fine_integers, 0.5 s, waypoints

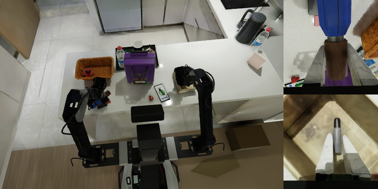R 480 -352 35, 50 -43 -75, -65 -76 0, 15. L 364 255 112, 41 0 -91, 79 50 36, 34. Camera -141 27 1065, 46 -3 -89, -10 -100 -2
48020,-35180,3527,25632,-9438,9646,1516,36371,25543,11226,13737,23910,2980,3403

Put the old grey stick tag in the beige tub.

47824,-35085,3296,25693,-9438,9486,2736,36378,25559,11216,13738,23913,2985,0
